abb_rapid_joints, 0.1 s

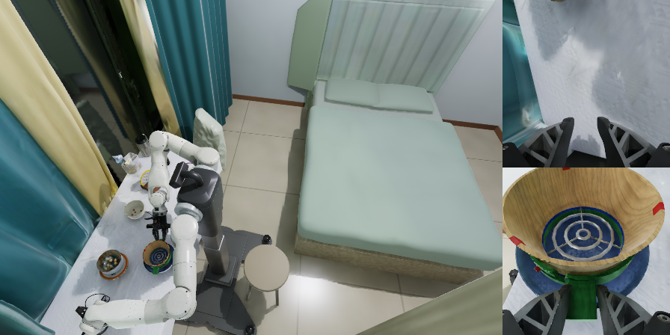R joints 12 -73 -43 -117 79 6 0, 225 132 104, -12 69 -72, 98 17 0, 24. L joints -16 19 17 -95 10 -24 -53, 363 553 193, 53 -6 -85, -83 18 -53, 23. Camera -374 658 1519, 10 -62 -78, -99 -16 0
T_ROB_R: MoveAbsJ [12.3,-72.7,-43.2,-117.3,79.1,6.1,-0.3], vmax, fine, tool0;
T_ROB_R: g_MoveTo 23.8;
T_ROB_L: MoveAbsJ [-15.9,19.1,17.2,-94.6,10.2,-24.3,-52.8], vmax, fine, tool0;
T_ROB_L: g_MoveTo 22.9;

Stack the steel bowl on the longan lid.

T_ROB_R: MoveAbsJ [12.3,-73.0,-43.1,-117.3,79.5,6.3,-0.4], vmax, fine, tool0;
T_ROB_R: g_MoveTo 43.6;
T_ROB_L: g_MoveTo 23.9;
